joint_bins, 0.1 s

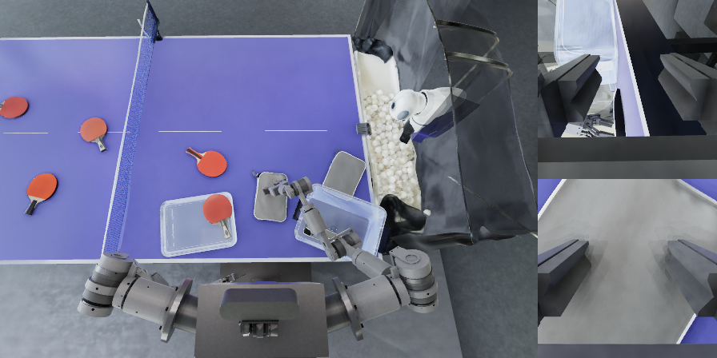R joints 129 -107 -88 -62 -7 73 0, 507 -48 42, 38 19 -91, 44 -90 0, 59. L joints 81 77 32 -55 102 79 -55, 62 106 16, 42 -90 -13, -5 12 -99, 47. Camera 43 -22 1448, 34 0 -94, -1 -100 0

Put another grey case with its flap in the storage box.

124 124 125 124 124 129 132 207 128 128 128 128 128 128 128 164
